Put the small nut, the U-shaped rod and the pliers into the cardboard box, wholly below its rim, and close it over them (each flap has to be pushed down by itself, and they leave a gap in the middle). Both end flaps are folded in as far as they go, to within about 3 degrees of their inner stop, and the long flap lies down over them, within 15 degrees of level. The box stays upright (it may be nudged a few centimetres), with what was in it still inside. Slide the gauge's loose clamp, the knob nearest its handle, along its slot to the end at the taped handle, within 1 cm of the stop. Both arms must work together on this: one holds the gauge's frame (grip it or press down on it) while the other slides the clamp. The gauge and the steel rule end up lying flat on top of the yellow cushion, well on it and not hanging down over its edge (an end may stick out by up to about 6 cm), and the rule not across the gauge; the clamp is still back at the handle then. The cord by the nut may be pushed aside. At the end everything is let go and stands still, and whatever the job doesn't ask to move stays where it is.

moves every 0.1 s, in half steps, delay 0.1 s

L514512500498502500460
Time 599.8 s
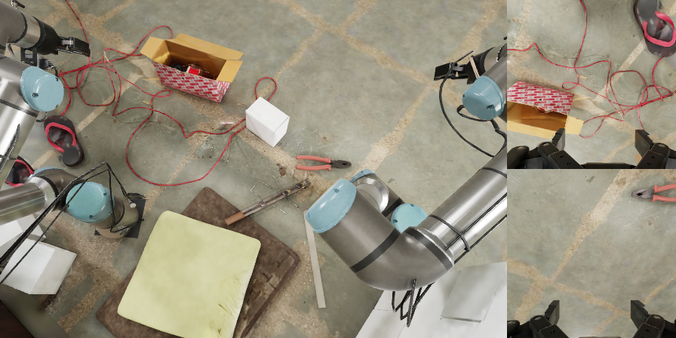C568 R638676391502589546400498509088 L373674409505588548400501507088

L528524500496502501460
L562552498490506503460
L593578498484508504490
L623604496480512505460
L643622495476512505460
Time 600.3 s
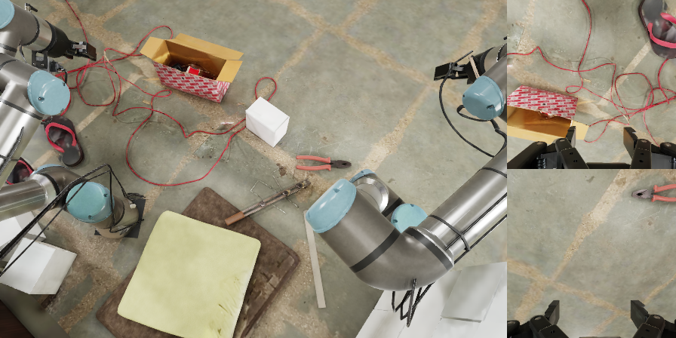C568 R638676391502589546400498509088 L379679409505589545400501510057

L656634493475514507471
L663638494475514507473
L667642494473516508479
L669642494473516508492
L670644491473516508500
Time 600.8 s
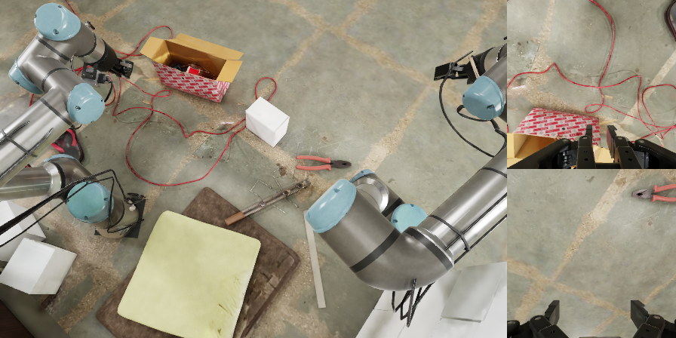C568 R638676391502589546400498509088 L402699408505594532401499517021

L670644491473516508500
L670644491473516508500
L670646491473516506500
L670646491473516506500
L670646491473514506500
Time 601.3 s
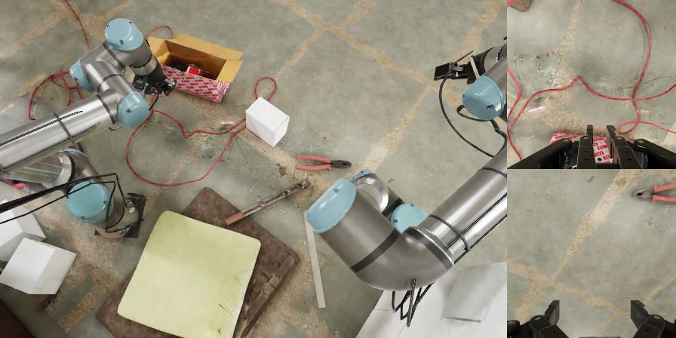C568 R638676391502589546400498509088 L428720407503598518403499525020

L664648492473516506500
L660650493473516508500
L636648494476514505500
L612646495482510504500
L578626496488506504500
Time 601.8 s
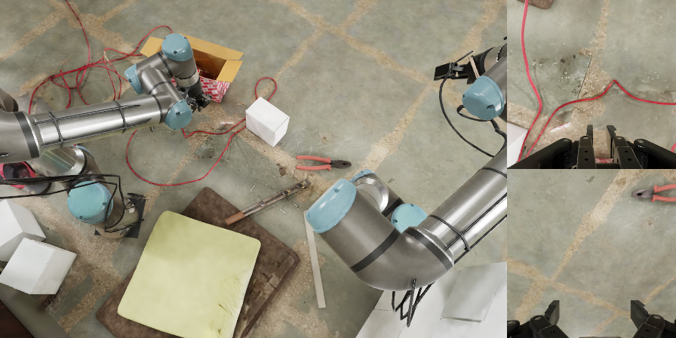C568 R638676391502589546400498509088 L451742406501600504406500533020

L552608497494504501500
L532584498
L516566498
L508542499
L504526499
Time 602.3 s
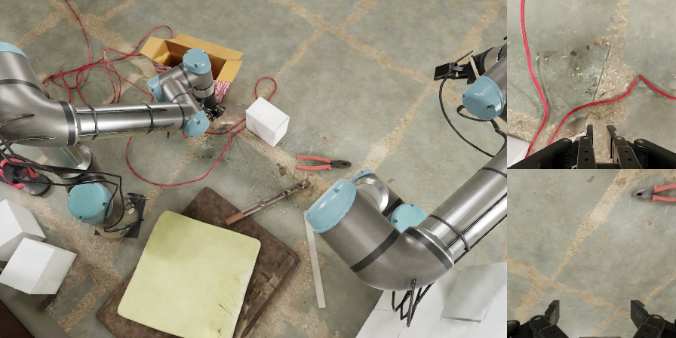C568 R638676391502589546400498509088 L460757406500600500406500535020

L502514500
L500508500
L500506498
L500504498
hold
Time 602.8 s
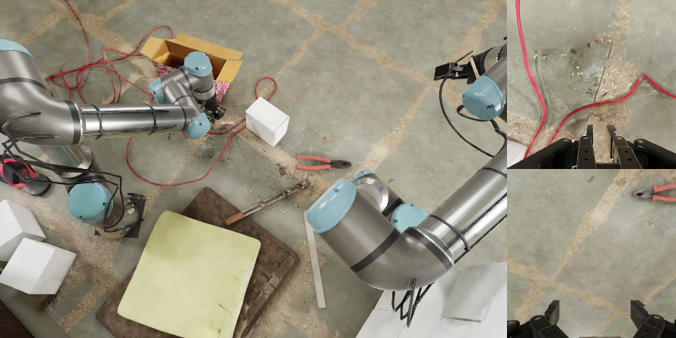C568 R638676391502589546400498509088 L460760406500600500406500535020

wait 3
L500516500
L500534500
L500552500
L500564500
L500564500
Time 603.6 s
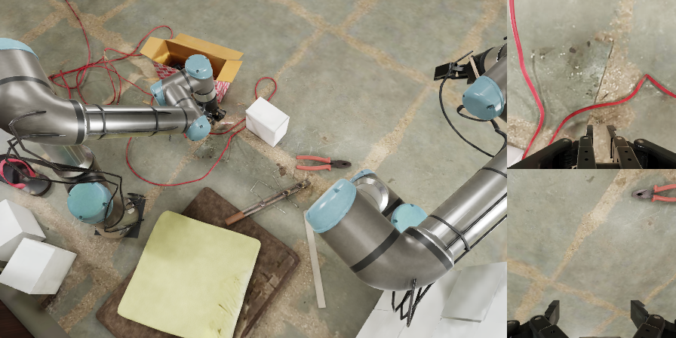C568 R638676391502589546400498509088 L460764406500600500406500535020

L500560500
L500550500
L500540500
L500530500
L500524500
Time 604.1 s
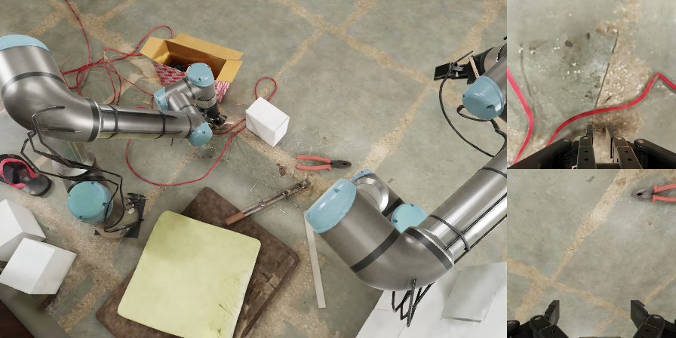C568 R638676391502589546400498509088 L460772406500600500406500535020

L500518500
L500514500
L500510500
L498506500
L498506500
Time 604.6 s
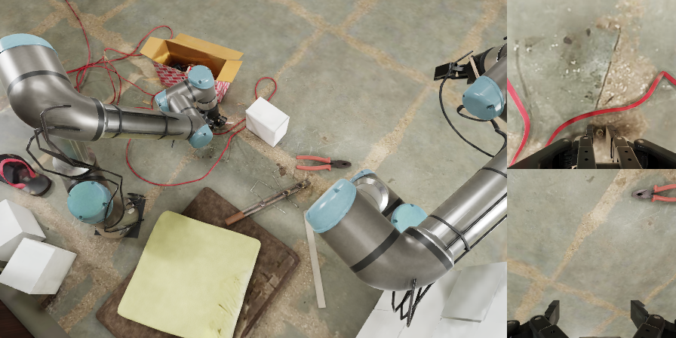C568 R638676391502589546400498509088 L460774406501600501406501535021

L500500500
hold
hold
hold
L500500500500500500480
L500500500500500500480
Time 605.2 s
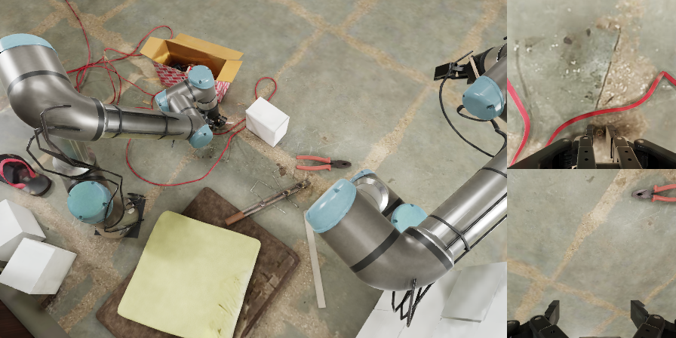C568 R638676391502589546400498509088 L460774406501600500406500535021

L500500500500500500480
hold
L500494500500500500490
L500494502500500500493
L500494502500500500493
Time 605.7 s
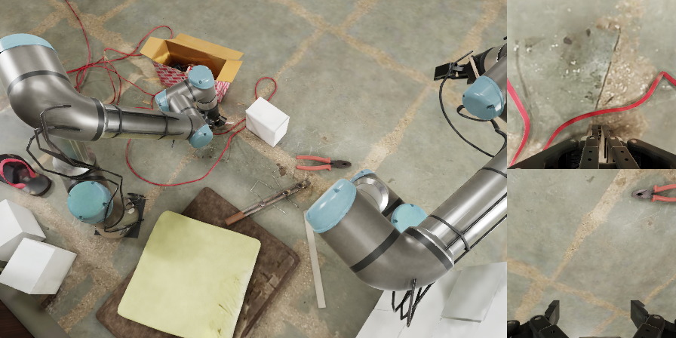C568 R638676391502589546400498509088 L460774406500600500406500535008

L500494502500500498493
L502494502
L502496502
L500496502
hold
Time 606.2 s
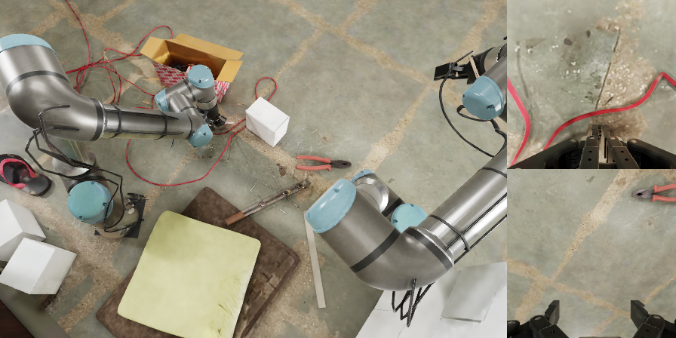C568 R638676391502589546400498509088 L460774406501600500406501535008

hold
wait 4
L500484502
L498464502
L497420508
L498380512
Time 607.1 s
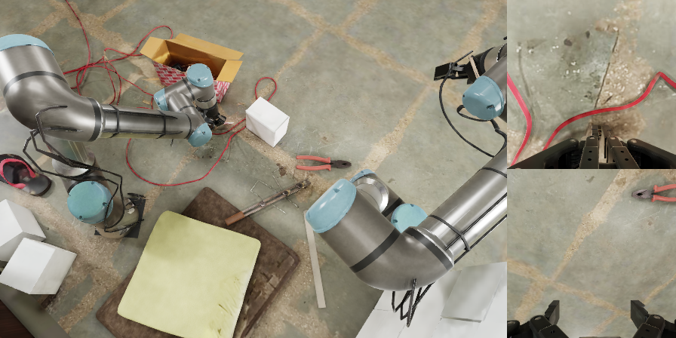C568 R638676391502589546400498509088 L460772406501600500406501535008

L496340519
L495312523
L491300538
L487296552
L482316579
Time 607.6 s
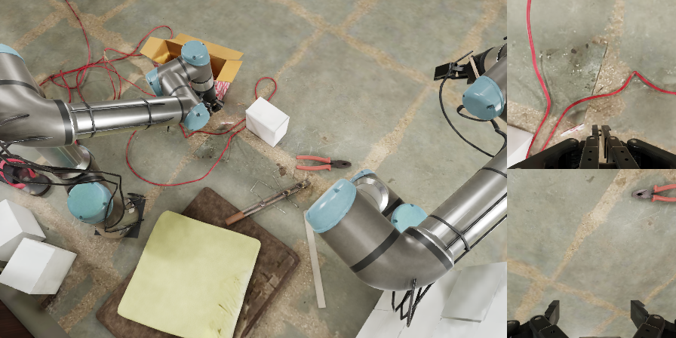C568 R638676391502589546400498509088 L459749409501600500406501535008

L477336602
L472376635
L467408662
L463444676
L462468687500500502493
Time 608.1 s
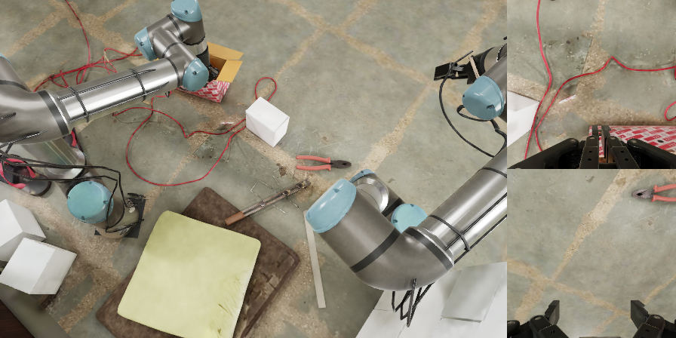C568 R638676391502589546400498509088 L456726426501600500406501535008

L466500668
L469524647
L477560612
L483588581
L491614552
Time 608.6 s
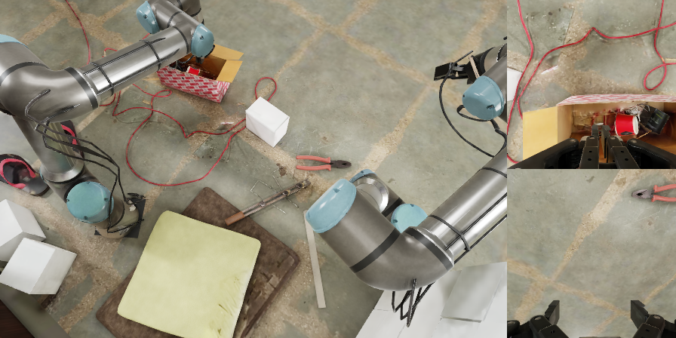C568 R638676391502589546400498509088 L451727449501600500406500535008

L494632529
L496644515
L497650506
L498650502
L498648500
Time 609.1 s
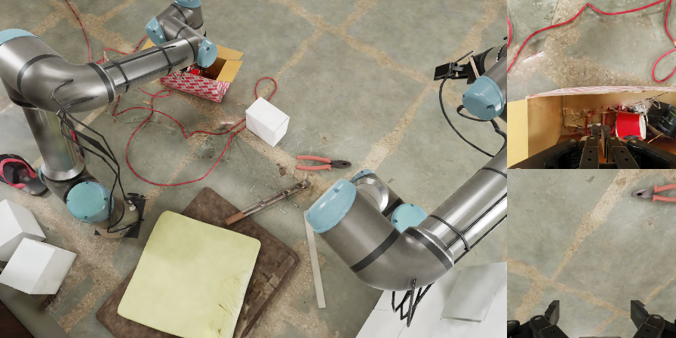C568 R638676391502589546400498509088 L451746454501600500406500535008

L500632500
L500614500
L500588500
L500568500
L498544500
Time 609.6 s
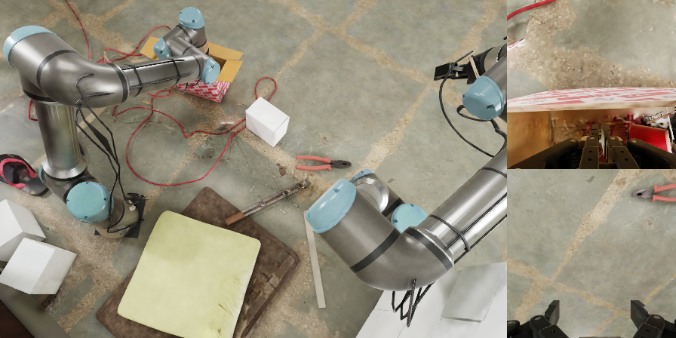C568 R638676391502589546400498509088 L451764455501600500406500535008

L498528500
L498516500
L498510500
L500506500
L500504498
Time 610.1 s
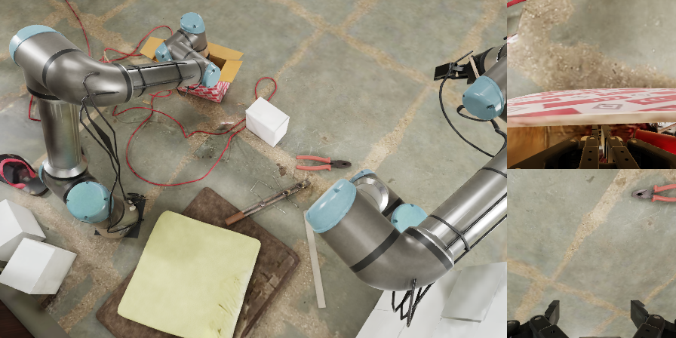C568 R638676391502589546400498509088 L450768455501600500406500535008

hold
hold
hold
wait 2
R497518506495496505460 L500500500500500500514
R494536513487492510460 L500500500500500500513
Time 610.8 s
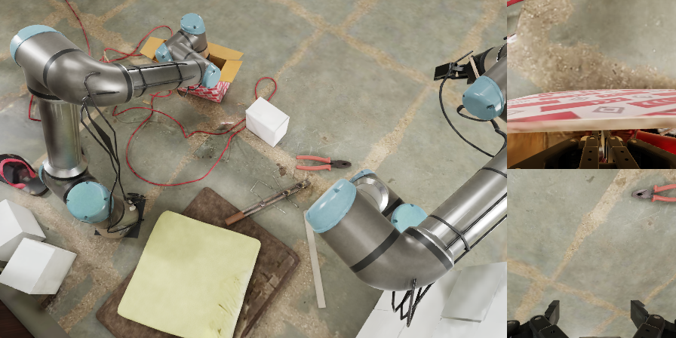C568 R638676391502589546400498509088 L450769454500600500406500535008

R483578524474482518460 L500500500500500500513
R475614536461472525490 L500500500500500500513
R455648542450462531467 L500480500500500500508
R440672546442454532482 L500462500
R415680540443446528495 L500416502
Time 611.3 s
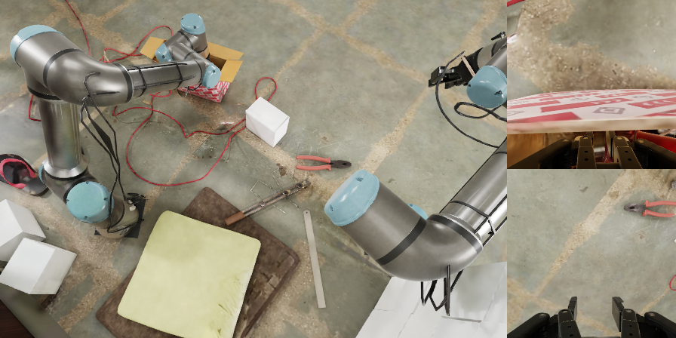C568 R635689395489594532401488499047 L450768454500600500406500535021

R396682534445440524495 L503374504
R369672519453434514500 L502336502
R351662506461428509500 L500308502
R333646488470424502500 L502306498
R323634473478422499500 L503312494
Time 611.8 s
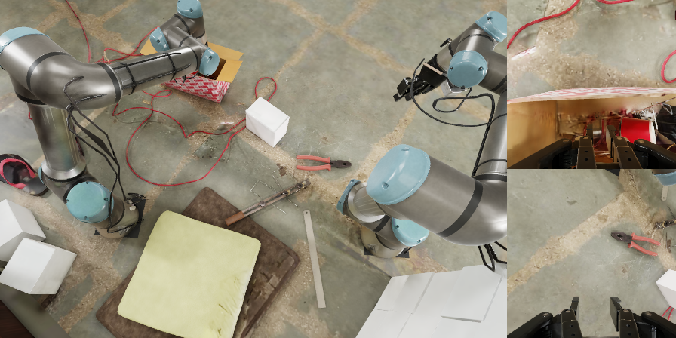C568 R619715400473596500407474474042 L450750454500600500406500535021

R315618458485420496500 L513344476502502498500
R311606445491418495500 L521374461504504497500
R311596430495416493500 L539418428505512495500
R311588418501414492500 L555454400507516493500
R316582406503410492500 L573488367511522490500
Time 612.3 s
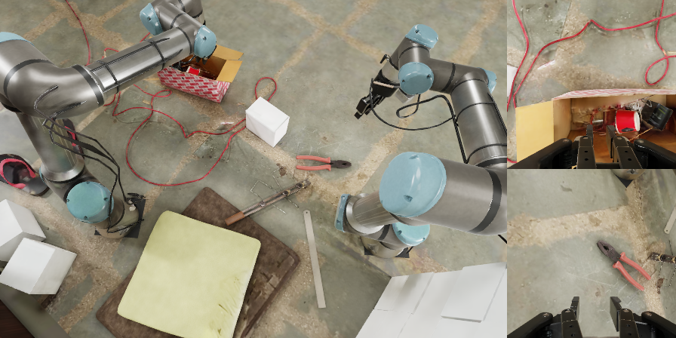C568 R592732394479596482425473440042 L453728450501600501407501537021

R318576395507408491500 L586512343513526488500
R323572384509406489500 L594526326515530488500
R328570376513402488500 L598534315515532488500
R333566369514400486500 L602538311515532488500
R338564362518396485500 L602538309515532488500
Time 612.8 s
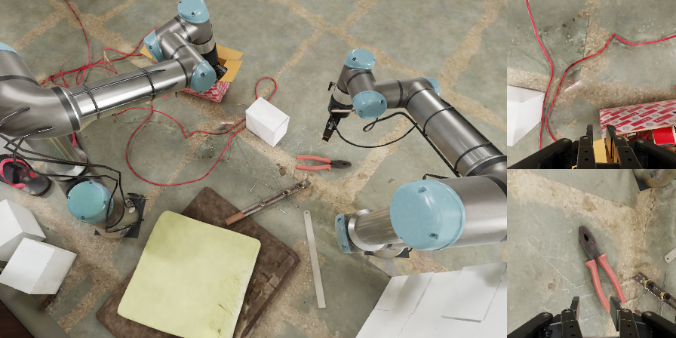C568 R564743379494598479460478411042 L466730427507600507413503550021

R346558361522394485500 L603540307514532486500
R354554362524392485500 L603540307514532486500
R368546372524398487500 L603540307514532486500
R381540381524408487500 L603540307514532486500
R406536400523422489500 L603538307515532488500
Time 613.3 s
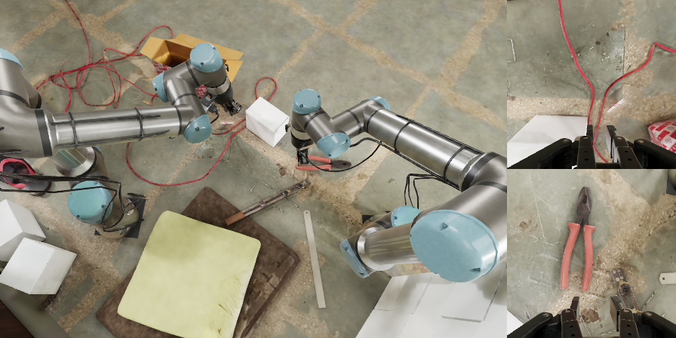C568 R541752359510599491512490401042 L482736398515598512423504564021

R428534415521434491500 L603538307515532488500
R470546423517450494500 L603538305515532488500
R505558429513464494500 L603538305514532486500
R528562440510476497500 L603540305514532486500
R542560450506486497500 L603540305514532486500
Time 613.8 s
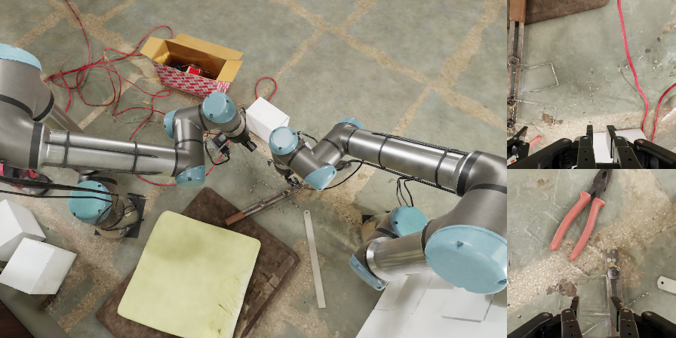C568 R533758346515599506542499409042 L498742369524596517435503576021

R541548462504492499500 L602546309514532486500
R537538473 L600550311514532486500
R526524482 L587564335513528488500
R517514490 L574578359511524490500
R509508495 L553582398507516495500
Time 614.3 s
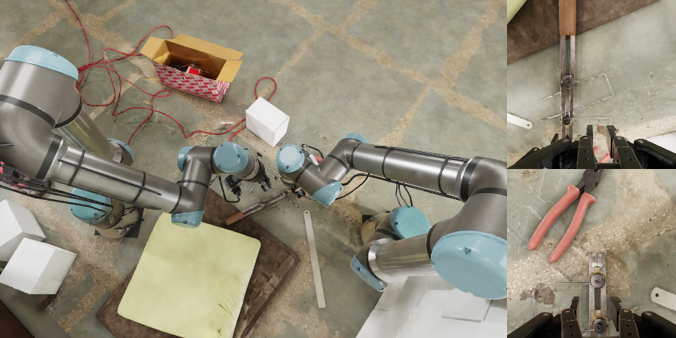C568 R538765341515598508547500412042 L513749341533592519448501586021

R506504497 L535582431504510497500
L521570459
L511558478
L505538489
L501524496
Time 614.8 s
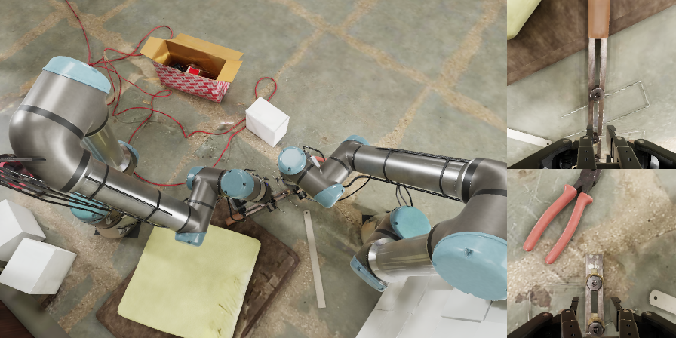C568 R539766340515598509547500412042 L518760330536591519453500588021

L500512498
L500506500
hold
hold
hold
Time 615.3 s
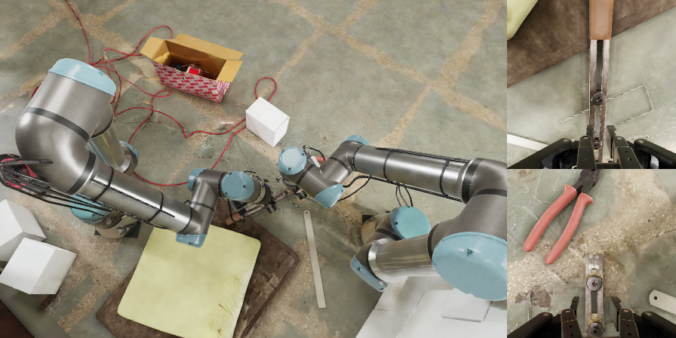C568 R539766340515598509547500412042 L518762330536591519453500588021

hold
R498510500 L502510502500500500480
R498522502 L504520501500500500480
R498530502 L504524501500500500480
R500536500 L504528501
R502532498 L502524502500500500490
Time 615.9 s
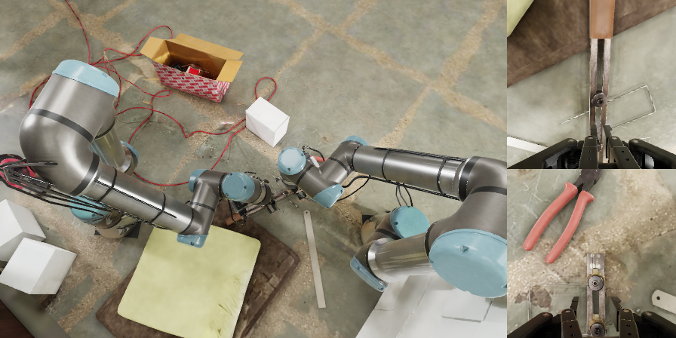C568 R539768340515598509547501412042 L519764330536591519453500588006

R502528498 L502522500
R502522498 L500516500
R502518498 L500514500
R502514498 L500508500
R502510498 L500506500
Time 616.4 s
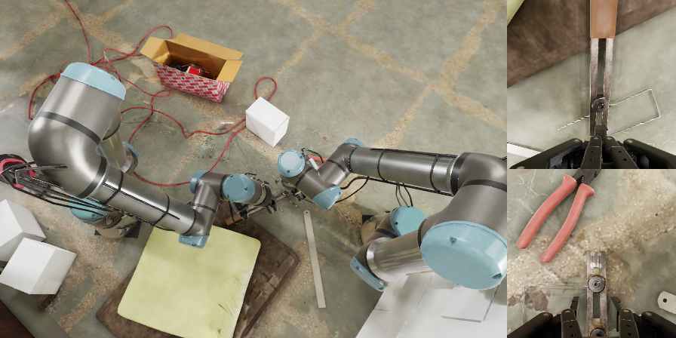C568 R539771340515598509547501412042 L519767330536591519453500588000

R502506498
R502504498
R502504498
R502504498
hold
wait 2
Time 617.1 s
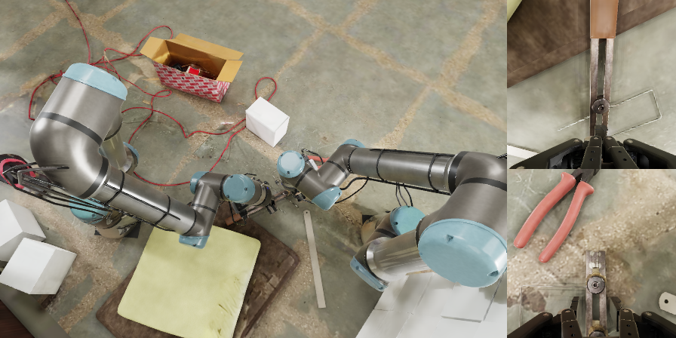C568 R539772340515598509547501412042 L519768330536591519453500588000

hold
hold
R500498500500500500460
R500498502500500500460
R500498500500500500460
hold
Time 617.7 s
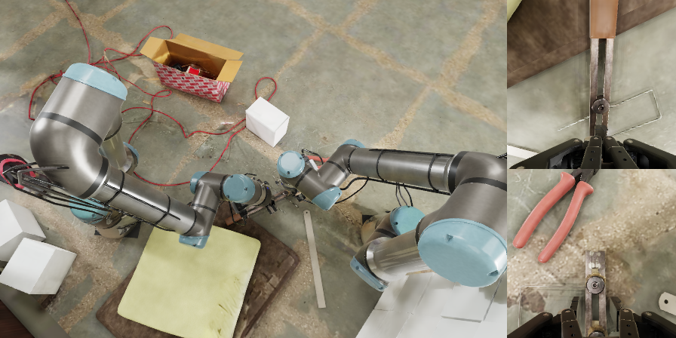C568 R539773340515598509547500412036 L519768330536591519453500588000

R500498502500500500470
R498498502500500500474
R498498502500500500474
R498498502500500500474
hold
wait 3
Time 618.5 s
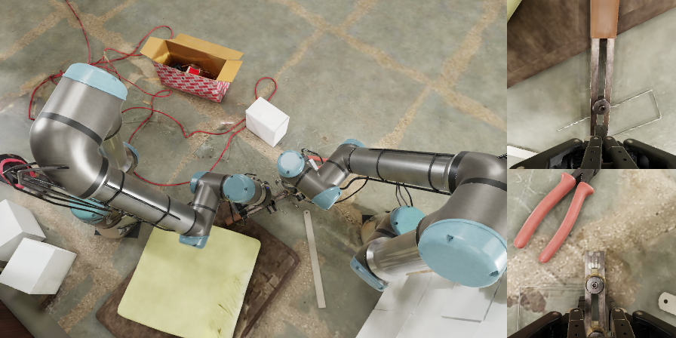C568 R539772340516598508547500412027 L519768330536591519453500588000

R502502502 L491500495
R506502501 L483500490
R508502503 L467500482
R511502505 L454500476
R513500504 L446498471
R513500504 L437498468
R510500503 L441498469
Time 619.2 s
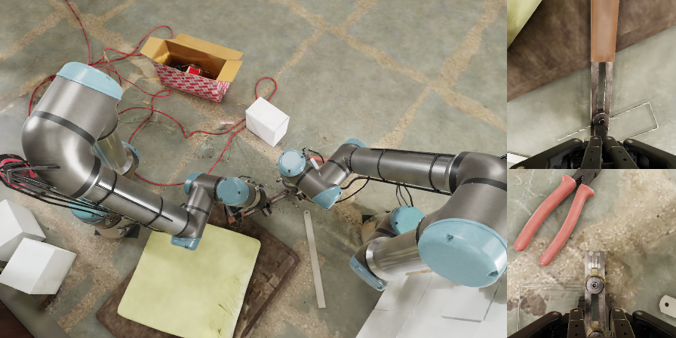C568 R540772341515598508547500412027 L514768327536592519453500588000

R506500501 L446500471
R504502499 L454500476
L463500481
L470500484
L474502487
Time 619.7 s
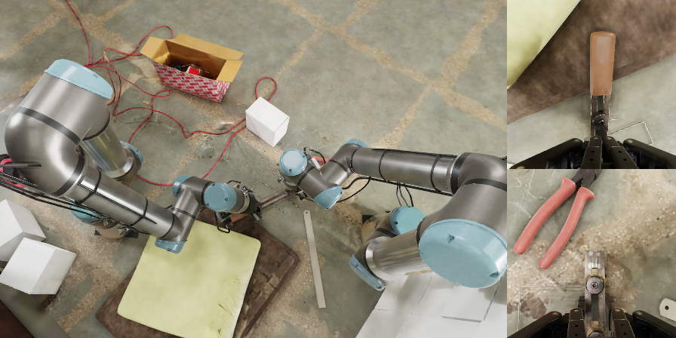C568 R541772341515598508547500412027 L506768323536591519453500588000

L481502490
L485502494
L489502495
L492502497
L496502499
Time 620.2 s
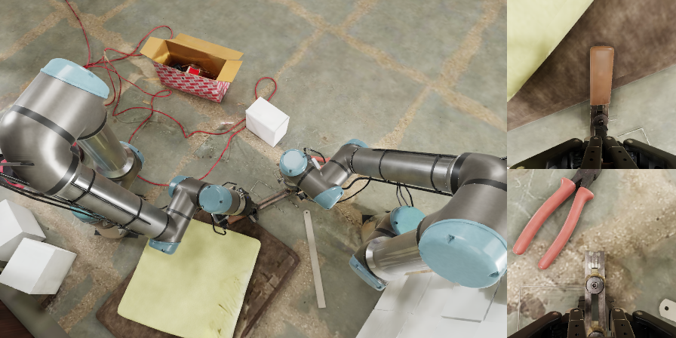C568 R541772341515598508547500412027 L504768322536591519453500588000

L496502499
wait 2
L494502497
L491502495
L489502495
L489502495
L491502495
L494502497
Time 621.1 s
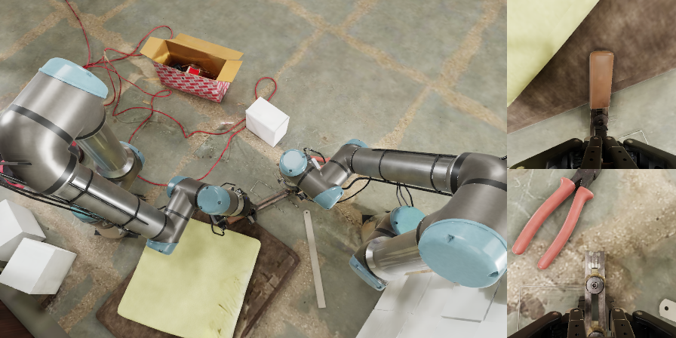C568 R541772341516598508547500412027 L503768322536591519453500588000

L494502499
L496502499
L496502499
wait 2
L517500510500500500540
L535498520500500500540
L565494534500500500540
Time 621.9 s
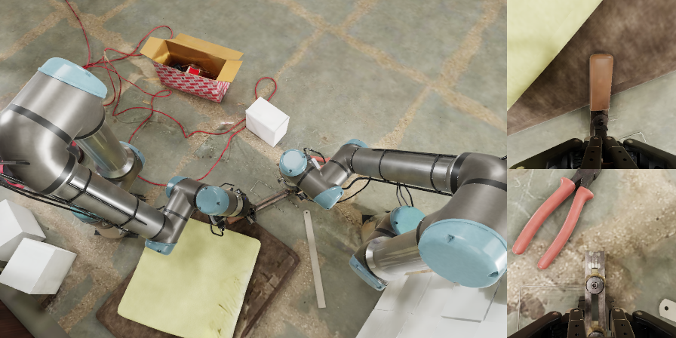C568 R541772341516598508547500412027 L502768321536591519453500588000

L591490546500500500540
L602490551500500500532
L606490554500500500518
L589506547
L570522537
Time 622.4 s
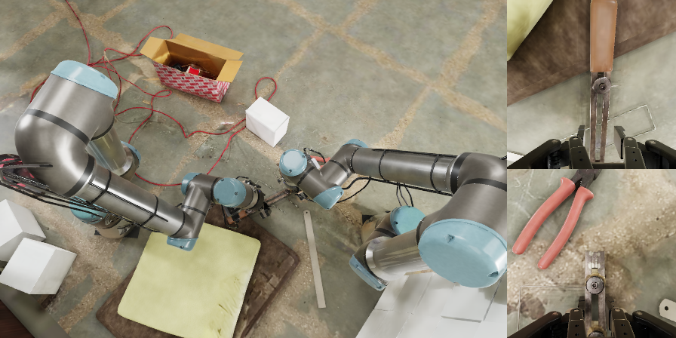C568 R541772341516598508547500412027 L515767328536591519453500588041

L546532524
L528538514
L515530506
L508520503
L504512501
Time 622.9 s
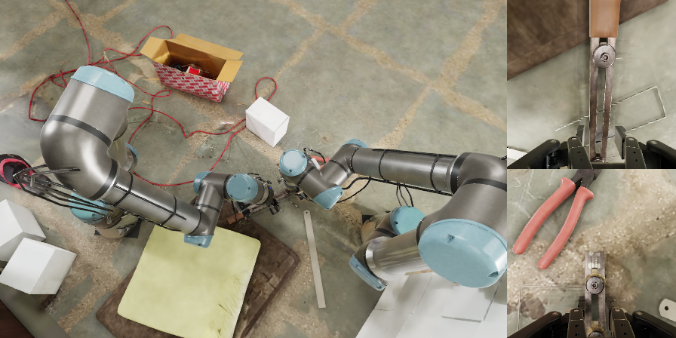C568 R541772341516598508547500412027 L521771332536591519453500588043

L502506500
hold
hold
hold
hold
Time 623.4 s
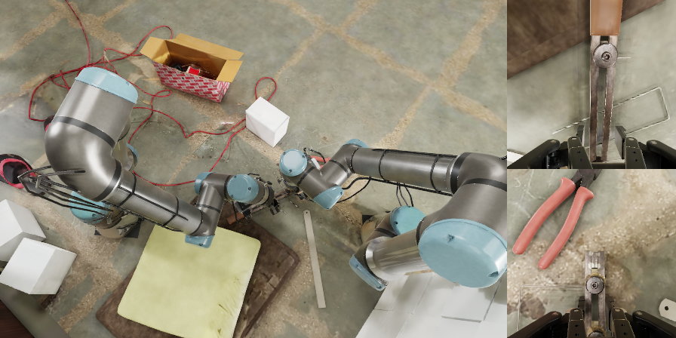C568 R541772341516598508547500412027 L522772332536591519453500588043

hold
L500498500500500500460
L500498500500500500460
L500498500500500500460
hold
L500498500500500500468
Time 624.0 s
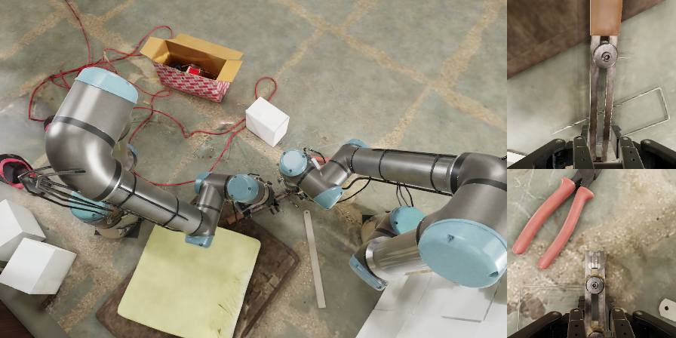C568 R541772341516598508547500412027 L522772332536591519453500588030

L500498500500500500474
L502498500500500500474
L502498500500500500474
R502500500500500500516
R502500500500500500516 L502500500
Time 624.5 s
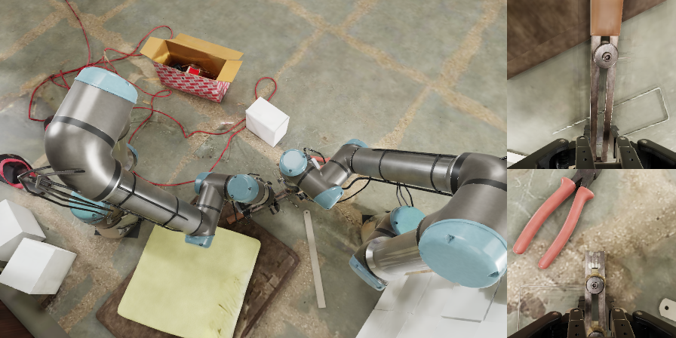C568 R541772341515598508547500412027 L522772332536592519453500588027

R502500500500500500516
R500500500500500500516
R500492500490500503513
R500482500479502509500
R500464502460502517500
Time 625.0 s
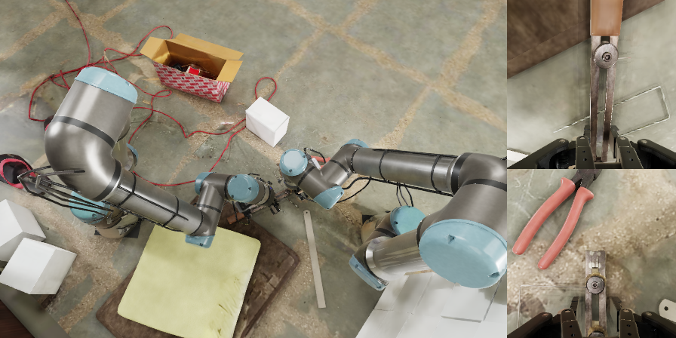C568 R541772341515599507547499412043 L522772331536591519453500588027

R499446504443504526500
R504438514443506524500
R507434523448506521500
R522428560467510508500
R537424592481512496500
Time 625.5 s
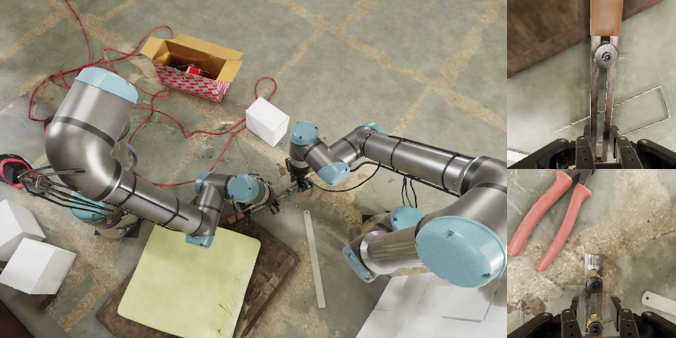C568 R542765342506598482546482413042 L522772331536591519453500588027

R555414628496516484500 L496480501
R571404654503518477500 L494462499
R585398670507522477500 L490414497
R596392677509526479500 L485374496
R604390678512530484500 L472344486
